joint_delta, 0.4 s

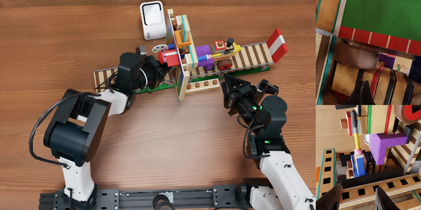R joints -2 60 17 26 -27 88, 328 -182 191, 88 42 -24, -25 -3 -97, 34. L joints -21 116 52 41 33 -84, 424 -27 113, 50 -81 -31, 27 -19 94, 0. Camera 22 33 910, 31 -2 -95, -3 -100 1

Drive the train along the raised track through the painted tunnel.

R500500500500500500501 L530478471499527510500
